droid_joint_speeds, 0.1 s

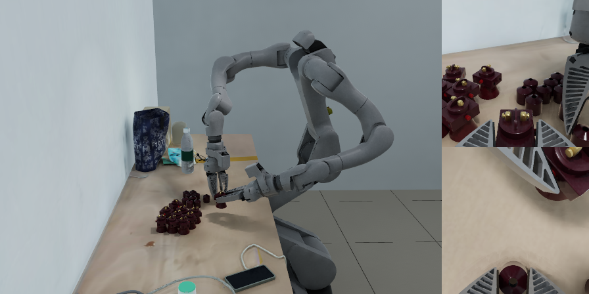R joints 14 1 -111 -85 48 -52 35, 378 155 31, -5 16 -99, 94 34 0, 28. L joints 121 15 -25 -124 -14 8 -40, 377 263 83, 79 -44 -42, -49 -87 0, 39. Camera 552 1782 853, -10 -93 -34, -99 11 0

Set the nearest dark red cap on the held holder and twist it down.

[0.19, -0.07, 0.09, -0.17, 0.06, -0.08, 0.08, 0.90, 0.00, 0.00, 0.00, 0.00, 0.00, 0.00, 0.00, 0.83]
